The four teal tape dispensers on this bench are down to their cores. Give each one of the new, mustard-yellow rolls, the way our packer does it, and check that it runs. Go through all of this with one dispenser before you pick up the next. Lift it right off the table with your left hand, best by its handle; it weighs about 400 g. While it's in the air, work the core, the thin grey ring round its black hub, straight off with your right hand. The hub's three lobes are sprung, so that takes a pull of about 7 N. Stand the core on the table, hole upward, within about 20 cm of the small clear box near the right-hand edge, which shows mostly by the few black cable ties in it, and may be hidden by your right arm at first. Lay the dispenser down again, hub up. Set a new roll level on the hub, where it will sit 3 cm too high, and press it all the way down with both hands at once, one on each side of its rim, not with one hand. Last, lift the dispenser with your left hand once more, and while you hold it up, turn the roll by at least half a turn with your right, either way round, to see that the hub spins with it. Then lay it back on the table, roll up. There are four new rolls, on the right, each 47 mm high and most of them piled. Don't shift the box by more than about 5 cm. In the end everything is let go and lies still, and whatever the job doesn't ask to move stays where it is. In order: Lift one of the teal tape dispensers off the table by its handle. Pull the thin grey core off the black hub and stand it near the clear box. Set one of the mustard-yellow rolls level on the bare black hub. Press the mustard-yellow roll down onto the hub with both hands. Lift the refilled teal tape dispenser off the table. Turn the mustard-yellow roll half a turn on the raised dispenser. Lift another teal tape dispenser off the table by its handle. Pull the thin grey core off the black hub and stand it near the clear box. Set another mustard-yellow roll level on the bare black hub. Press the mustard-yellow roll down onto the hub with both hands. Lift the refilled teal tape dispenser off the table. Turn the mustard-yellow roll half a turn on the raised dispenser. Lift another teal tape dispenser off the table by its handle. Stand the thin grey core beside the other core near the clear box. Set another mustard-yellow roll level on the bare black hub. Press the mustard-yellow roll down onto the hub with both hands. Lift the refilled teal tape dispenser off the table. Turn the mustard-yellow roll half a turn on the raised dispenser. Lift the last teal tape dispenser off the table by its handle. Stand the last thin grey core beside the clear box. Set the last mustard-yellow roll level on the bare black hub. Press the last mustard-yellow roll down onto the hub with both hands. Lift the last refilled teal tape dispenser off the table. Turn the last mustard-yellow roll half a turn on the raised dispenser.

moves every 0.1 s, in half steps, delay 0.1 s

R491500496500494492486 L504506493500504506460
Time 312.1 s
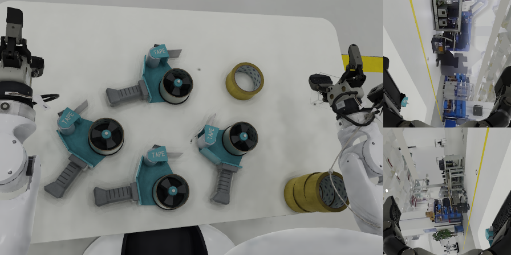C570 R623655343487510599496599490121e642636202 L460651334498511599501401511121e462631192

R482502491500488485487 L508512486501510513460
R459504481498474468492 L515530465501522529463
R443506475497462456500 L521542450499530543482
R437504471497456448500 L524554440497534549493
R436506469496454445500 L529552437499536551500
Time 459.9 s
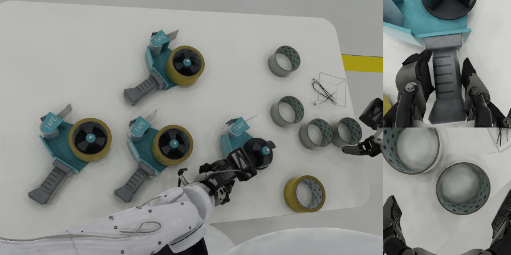C570 R657693302468587536573498568120e684581226 L574704277563565542555501416036e464632226

R421484384496538501500 L501524496
R417486383496538501500 L501510496498500499530
R415486384496540501500 L501504496498500499530
R415486391496538501500 L497504497498500501524
R416486395497536503500 L497506497498500501506
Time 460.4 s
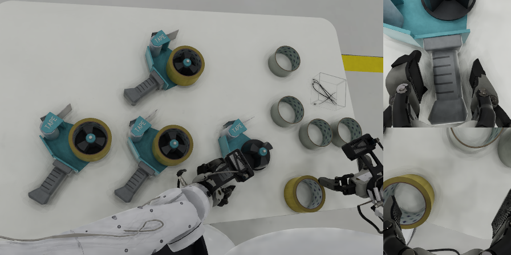C570 R638689276485588545593497536120e685570220 L574706277563565542555501416063e465633226

R437490424497524503500 L497504497
R454496447495514505500 L497504497
R481498478499508502500 L496504499
R488500491 L498504499
L498504499
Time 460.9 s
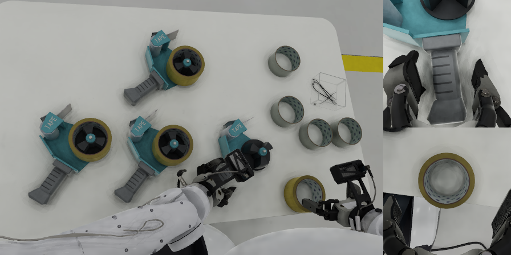C570 R629688265490588546597499523120e685573221 L574706277563565542555501416064e465633226

L498502499
hold
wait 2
R497516503
R496532509
R495560511
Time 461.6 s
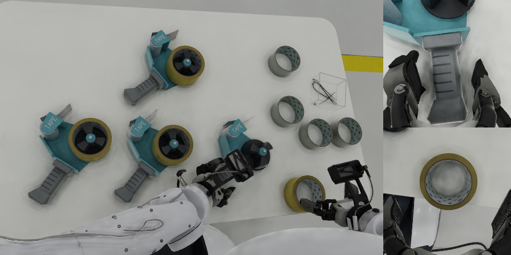C570 R628691266490588546597500523120e685577222 L574707276563566542555501416064e465633226

R493580511
R495568505
R496548501
R498526499498500499460
R500512500498500499460
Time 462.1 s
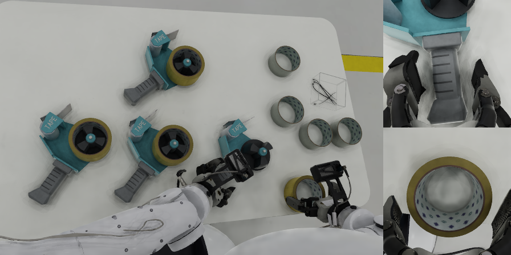C570 R627705267490588546597499523107e683588225 L574707276563566542555501416064e465633226

R502504501500500500460
R502502501500500500460
R502502501500500500460
R502502499500500500460
R502490501 L500488500
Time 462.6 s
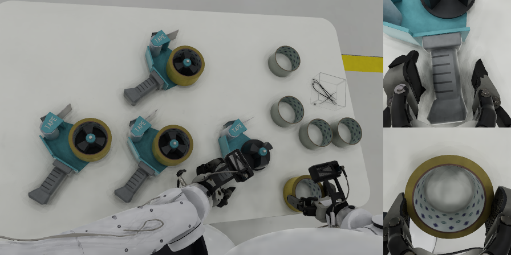C570 R627705267490588546597499523100e683587224 L574707276563566542555501416064e465633226

R502476501 L500476500
R484442514500488500490 L494448507498496499500
R470418529500478500490 L491428512494494500500
R446400554504466501490 L477426531480482499460
R434398563506456502490 L461436548467472500460
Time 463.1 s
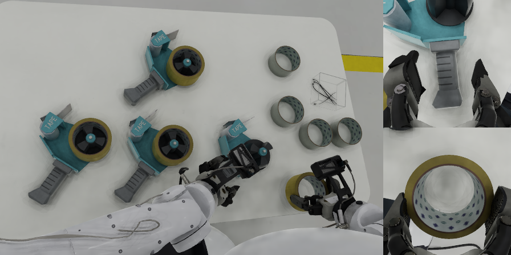C570 R621691269483590540592500538100e684582224 L572695277560570539560493421050e462631228

R422420575506452502490 L448444563458464501460
R419446578506452500490 L445448568454460502469
R410486582506452502490 L447450569456462501481
R408520583505454503490 L451448568459462499500
R429524564503468503490 L463462552471472501500
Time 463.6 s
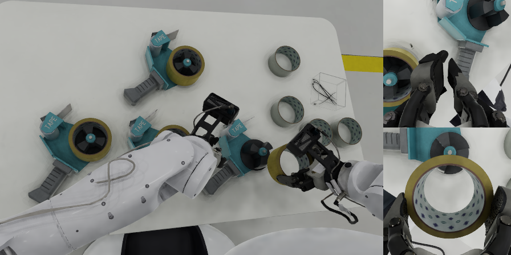C570 R600684286466589530567500575100e682587230 L557683291547585523583467455000e461629233

R451514545504480501490 L478476538482482499500
R475506524502490501490 L490492516492492500500
R491500512 L495498511
R500496506 L499500504
R501496504
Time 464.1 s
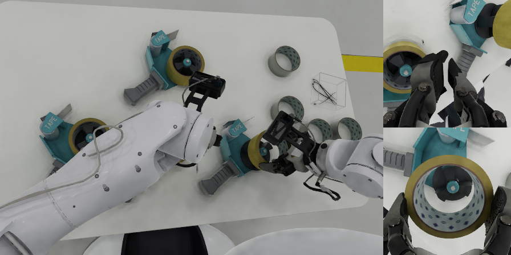C570 R594686291463589527560500580100e679596237 L555680295546587520586463464000e462628236

R499496504
R501496504
R501498504
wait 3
R499504502
R501508502502502501490
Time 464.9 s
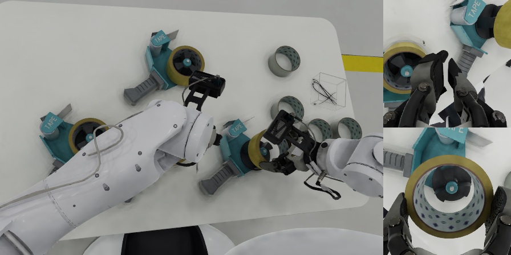C570 R594686292463589528560500580100e678596237 L554680296545587520586464464000e462628236

R504518501
R506532500
R505538497
R501540496501500498490
R499532496
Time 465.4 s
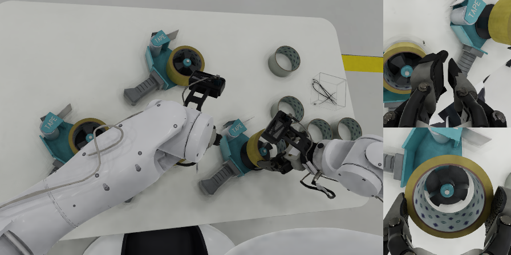C570 R595692293464588530561498580100e678598237 L554680296545587520586464464000e462628236

R500522494
R501512496500500500521
R501506498500500500521
R501504498500500500518
R499504498
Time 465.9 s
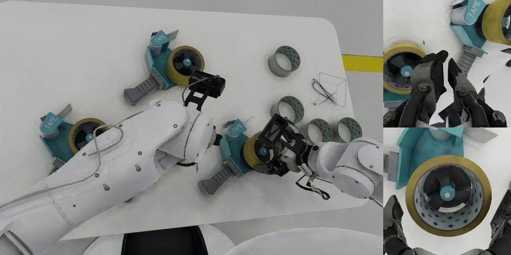C570 R595694293463588530561498579119e677599237 L554680296545587520586464464000e462628236

R501490496
R501478496
R504456499497506503460 L515502498
R508442500495514505460 L532504496
R518456501489530510460 L571506490
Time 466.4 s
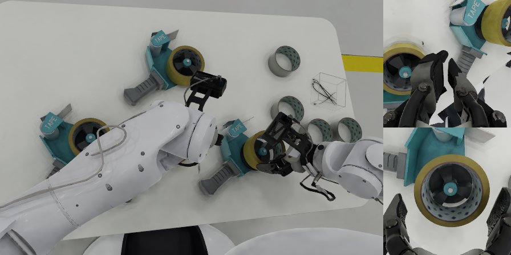C570 R596687292463588529564502576088e679596236 L557680296545587520586464464000e467629238

R524476496481546516460 L601508487
R533490494476554519460 L618508484
R533496492476554519460 L618510485
R535498493479554517460 L588508488
R534498490479552517468 L556504490
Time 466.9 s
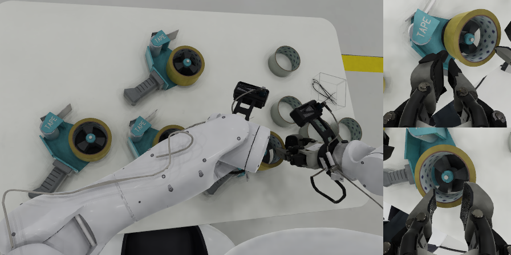C570 R602683291462587530589527535015e682590231 L584683292546587520586463464000e483632242

R527500493484536512486 L523504500
R518500496490522508500 L508500500
R509500498495510503500
R506502500
R504502499
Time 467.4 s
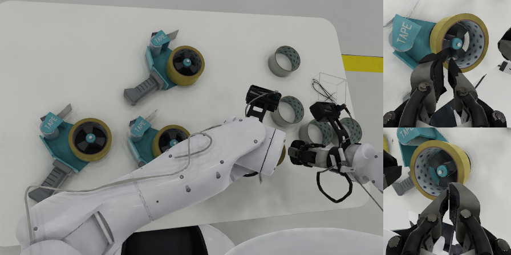C570 R605683290461587530592536516000e683587229 L586683292545587520586464464000e488632243

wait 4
R502504501 L500504500
R501508502 L500510500
R499520502 L502524499
R498528499 L503534497
R499534498 L502536494
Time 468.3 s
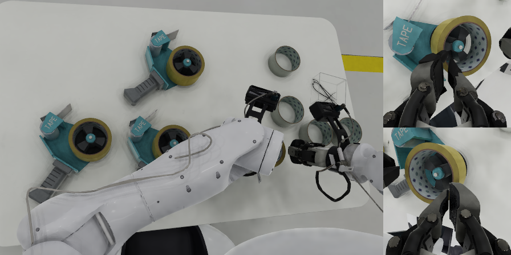C570 R607686291462587530592535516000e682588229 L587687293545587521586464464000e488633242

R499536498 L502536494
R497534497 L501536496
R497534495 L498536493
R496532493 L496536493
R497530495 L497534495
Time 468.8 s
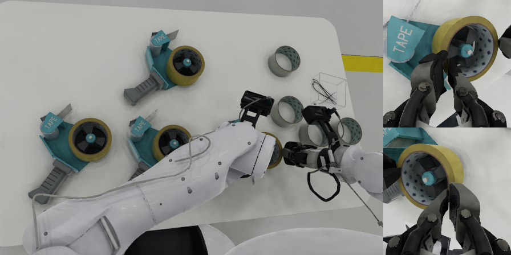C570 R607694291461587530592535516000e681593231 L587694293546586521586464463000e490634240

R498524493 L497526495
R498516493 L497518495
R500508494 L499510496
R500508494 L497510495
R499492496 L497498495
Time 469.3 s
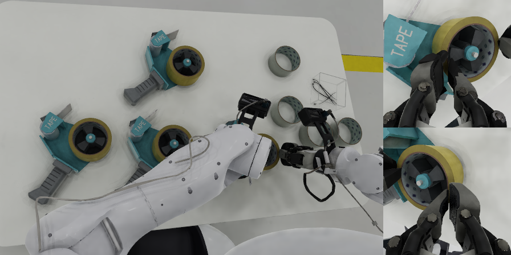C570 R606696291461587531592536516000e681593231 L587697293546586521586464463000e490634239

R501478498500500500500 L497488495
R508448517519498499540 L492474490508508500540
R517424538536496497540 L487464486519516499540
R528416551553492495540 L480472472532528496540
R536416561564490494540 L476482465543534495540
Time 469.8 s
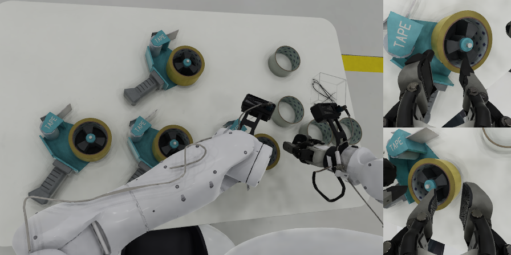C570 R609682299461577551592528527042e683587228 L585690291550582528580469449043e483633238

R539420558564492492540 L469494454545536495527
R539422556564492492540 L470494455545536495512
R537424557564492494540 L470496457542534497500
R540428560564492494534 L472496457540534498500
R538430560562492493519 L477500469527524499500
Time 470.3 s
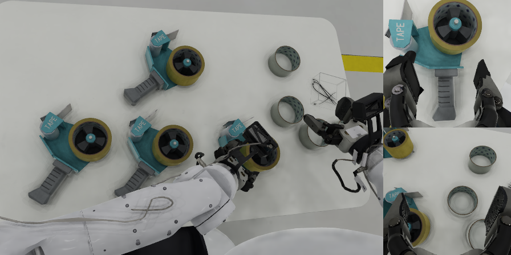C570 R619659317459535584590499544114e685581225 L579687282564565541557495418069e466631232

R537432557560494493507 L485502479515514500500
R526450542543496495500 L494498490506506500500
R515470529528496497500 L497500495
R506484516515498500500
R502496507
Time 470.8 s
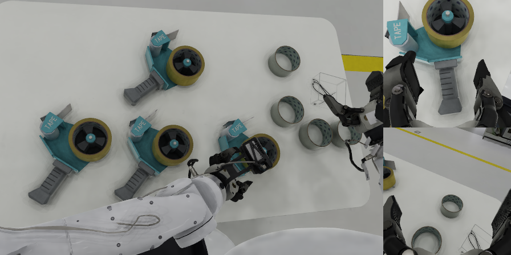C570 R625648326456506590588480544120e684585226 L577687279567562541552500415069e460629231

hold
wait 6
L495516495
L490532489
L481568485
L480588482
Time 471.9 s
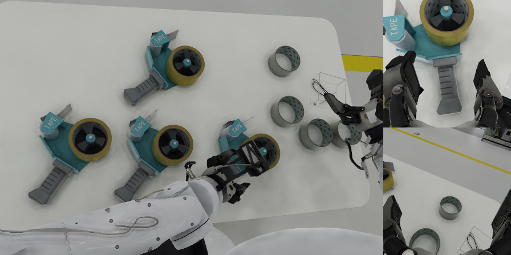C570 R625648326456506590588480544120e684585226 L576693278568561541552500415069e461630230

L485584488
L494566492
L501538498
L501522498
L502508501500500500460
